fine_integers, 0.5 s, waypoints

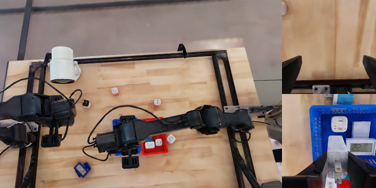R -59 18 103, -1 9 -100, 100 1 -1, 22. L 30 283 136, -1 1 -100, -100 2 1, 79. Camera -152 -25 942, 33 -2 -94, -8 -100 0
-5863,1834,10252,-21636,-21788,-873,2174,2965,28291,13616,-22003,22405,281,7898

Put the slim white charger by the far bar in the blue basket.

-5694,1420,5452,-22109,-22387,64,0,3048,28276,13570,-21983,22381,292,7975
